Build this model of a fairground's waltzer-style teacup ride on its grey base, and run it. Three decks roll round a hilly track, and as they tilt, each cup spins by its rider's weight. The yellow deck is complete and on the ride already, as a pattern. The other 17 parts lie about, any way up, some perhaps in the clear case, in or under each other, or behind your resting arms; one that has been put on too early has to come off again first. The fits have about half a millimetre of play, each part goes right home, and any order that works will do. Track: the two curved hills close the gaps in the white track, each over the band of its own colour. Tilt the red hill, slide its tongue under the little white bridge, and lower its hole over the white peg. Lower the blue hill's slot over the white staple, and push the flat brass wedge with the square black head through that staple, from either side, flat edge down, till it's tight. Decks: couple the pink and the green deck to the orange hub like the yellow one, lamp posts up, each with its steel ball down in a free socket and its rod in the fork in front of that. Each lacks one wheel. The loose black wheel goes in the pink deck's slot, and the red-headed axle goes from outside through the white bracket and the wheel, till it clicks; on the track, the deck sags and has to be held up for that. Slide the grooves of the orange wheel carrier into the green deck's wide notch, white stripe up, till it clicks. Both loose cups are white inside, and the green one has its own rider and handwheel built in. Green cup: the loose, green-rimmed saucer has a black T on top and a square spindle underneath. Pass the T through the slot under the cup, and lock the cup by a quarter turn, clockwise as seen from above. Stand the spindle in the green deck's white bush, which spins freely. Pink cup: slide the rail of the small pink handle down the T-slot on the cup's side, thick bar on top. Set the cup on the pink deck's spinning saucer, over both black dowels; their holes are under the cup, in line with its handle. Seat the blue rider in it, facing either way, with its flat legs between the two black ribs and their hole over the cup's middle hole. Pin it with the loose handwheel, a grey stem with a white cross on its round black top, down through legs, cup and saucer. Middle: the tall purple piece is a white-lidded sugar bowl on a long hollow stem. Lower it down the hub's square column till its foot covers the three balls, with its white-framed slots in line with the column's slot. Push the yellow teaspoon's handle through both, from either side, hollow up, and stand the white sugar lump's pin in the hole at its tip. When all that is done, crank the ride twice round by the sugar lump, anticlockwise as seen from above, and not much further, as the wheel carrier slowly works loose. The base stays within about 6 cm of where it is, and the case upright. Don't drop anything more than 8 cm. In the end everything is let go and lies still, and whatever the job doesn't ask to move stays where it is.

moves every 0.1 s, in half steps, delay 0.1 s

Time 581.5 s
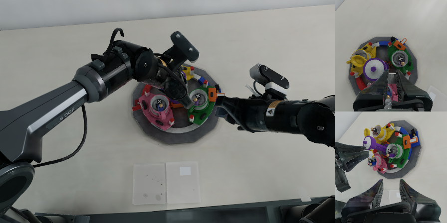C564 R527627311451578540581558487033 L504631332542585531557502418016

L524500503
L518500501
L518500501
L514500501
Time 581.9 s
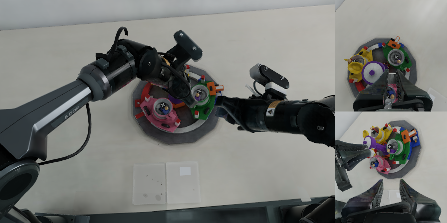C564 R527627311451578540581558487033 L506631333542585531557501418016

L512500499
L508500498
L504500496
L504500496
